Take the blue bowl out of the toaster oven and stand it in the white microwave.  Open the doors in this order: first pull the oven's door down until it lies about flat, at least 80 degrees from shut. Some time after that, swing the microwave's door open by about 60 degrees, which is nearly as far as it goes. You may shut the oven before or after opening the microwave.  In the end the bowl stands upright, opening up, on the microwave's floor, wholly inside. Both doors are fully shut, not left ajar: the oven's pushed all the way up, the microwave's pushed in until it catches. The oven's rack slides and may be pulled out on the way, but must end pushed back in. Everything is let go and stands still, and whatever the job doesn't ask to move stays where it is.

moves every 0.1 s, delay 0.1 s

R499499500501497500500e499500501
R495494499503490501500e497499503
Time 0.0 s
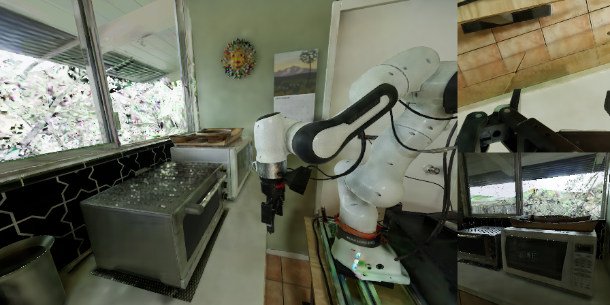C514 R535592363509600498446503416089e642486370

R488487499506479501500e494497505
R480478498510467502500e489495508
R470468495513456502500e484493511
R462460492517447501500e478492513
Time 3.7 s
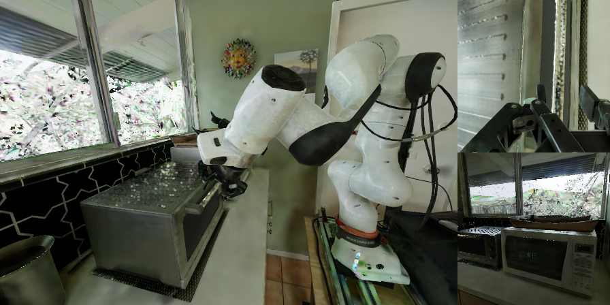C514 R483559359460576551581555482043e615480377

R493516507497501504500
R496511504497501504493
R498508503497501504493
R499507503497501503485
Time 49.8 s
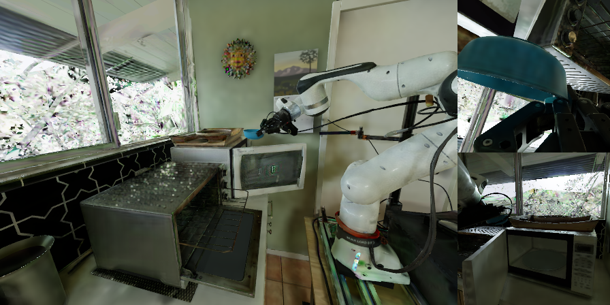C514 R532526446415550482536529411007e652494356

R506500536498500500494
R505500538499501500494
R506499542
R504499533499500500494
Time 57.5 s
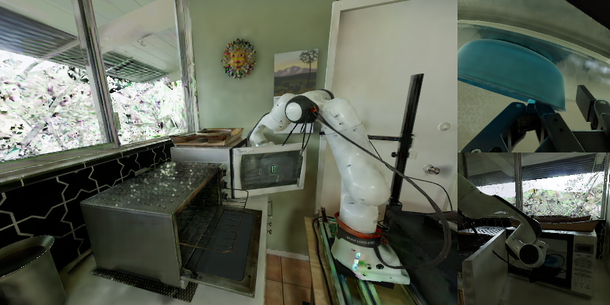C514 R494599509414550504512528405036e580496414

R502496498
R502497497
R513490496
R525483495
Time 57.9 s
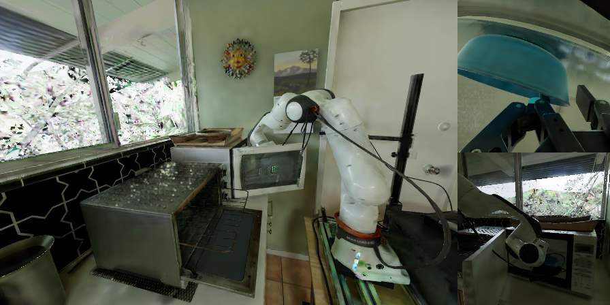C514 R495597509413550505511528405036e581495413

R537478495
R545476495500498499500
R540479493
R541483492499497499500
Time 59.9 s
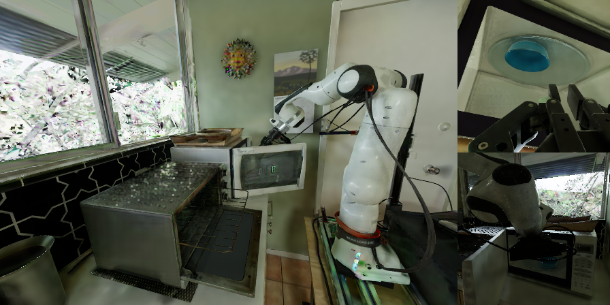C514 R546556509429570506503512401015e621481393

R515430490487515483488
R512455494490510486492
R508478498493506490500
R505498501495502493500
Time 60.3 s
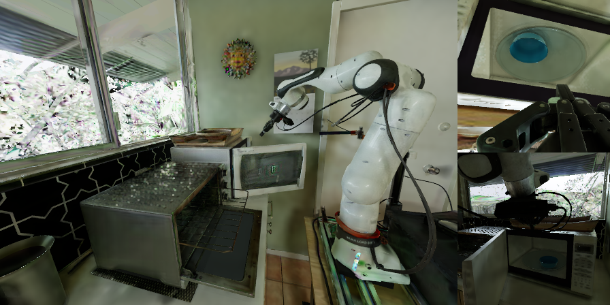C514 R549533506439579509490503401000e626481386

R503509502496501494500
R503510503497500494500
R502509503497499494500
R501506503498499495500
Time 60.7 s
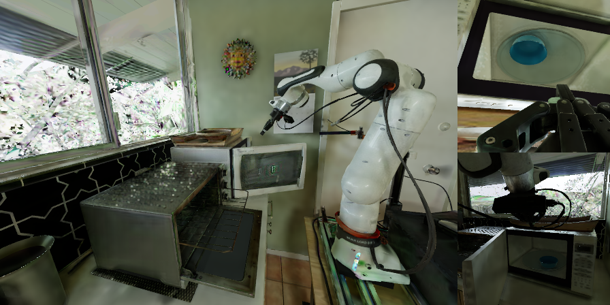C514 R550534505440580508489501401000e626481386

R500503504499499497500
R500501503
hold
hold
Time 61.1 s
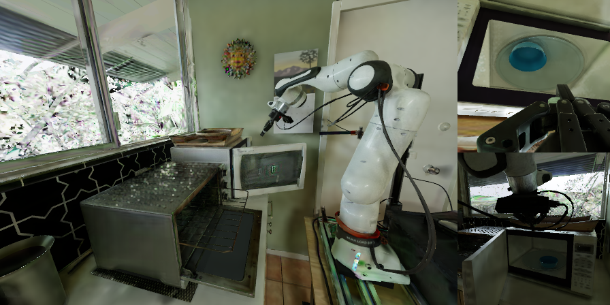C514 R550536506443582506489500401000e623481388

R501498498
R500498498
R500499498
R500499498
R500499498
R500499498
R500499498
R500499498
R500500498
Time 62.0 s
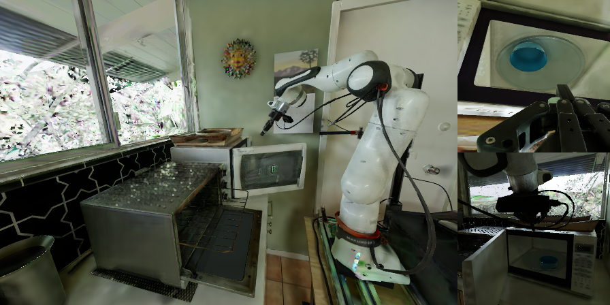C514 R550536507443582506489500401000e623481388

R500500498
R500501498
R499502498
R499502498
R499502498
hold
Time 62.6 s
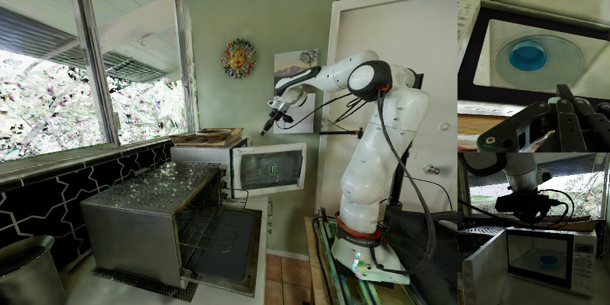C514 R550536506443582506489500401000e623481388

hold
hold
hold
hold
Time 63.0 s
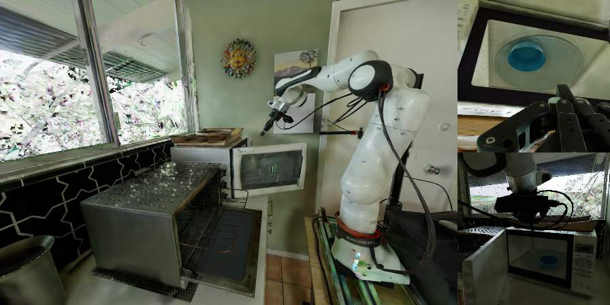C514 R550536506443582505490499401000e624481386

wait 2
R506500488500504499500
R512500475500509499500
R518500463500513498500
R517498465499512499500
R519497461499513499500
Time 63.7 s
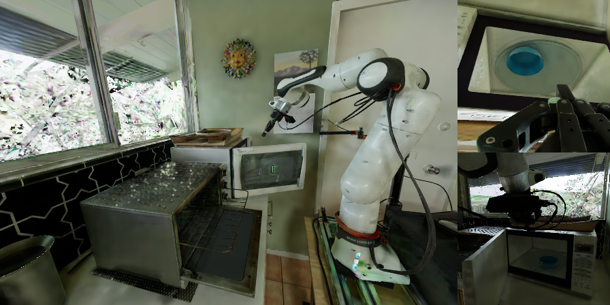C514 R552536500445583508485500401000e628481381

R521498460499514499500
R523501457499516498500
R519502466499514499500
R520502464499514499500
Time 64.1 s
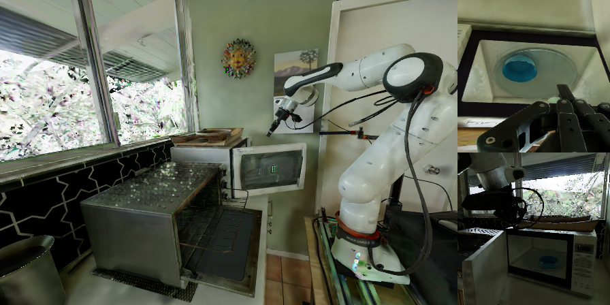C514 R557535489448584513475499403000e636484369

R521502463499515499500
R523502460499517498500
R519502468499514498500
R520501466499515498500
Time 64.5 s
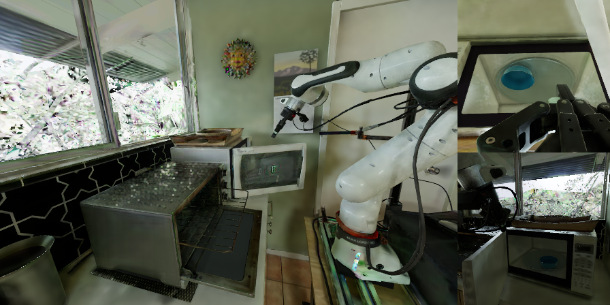C514 R562535478451585518464499407000e640489356

R522502463499515498500
R524502459498517498500
R521502465498514498500
R522502463498514498500
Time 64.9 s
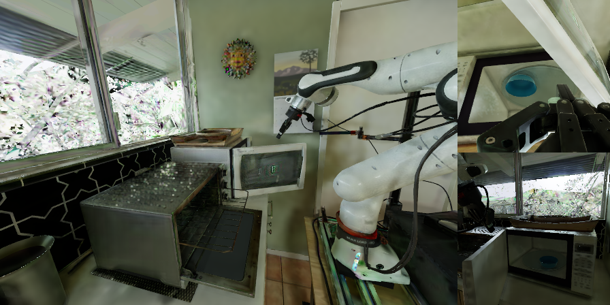C514 R566535468454586524454500411000e643496343

R523502461498515498500
R525502457497517497500
R521502465498514498500
R521511469498514498500
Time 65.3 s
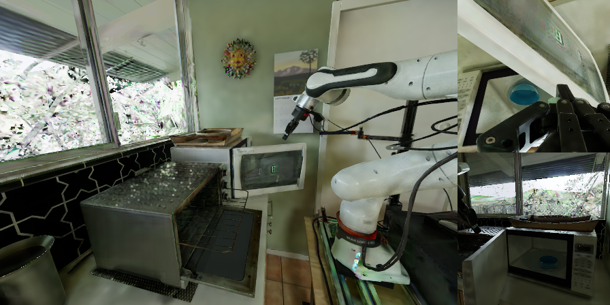C514 R571535457459587528444500417000e643505331

R521522471498514498500e487537462
R516535484497511498500e487528471
R511543495498509499500
R506547505498506500500
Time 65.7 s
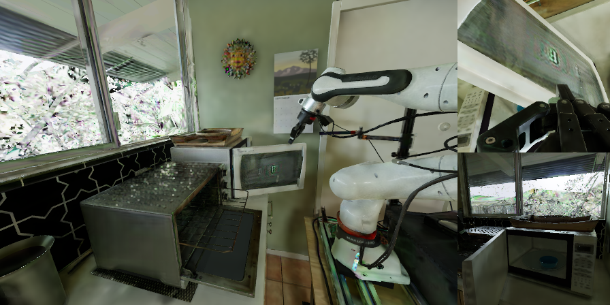C514 R576543450465588531437501423000e641514321

R501534508499505501500
R497522521499503502500
R495511532500503502500
R494504542499500502500
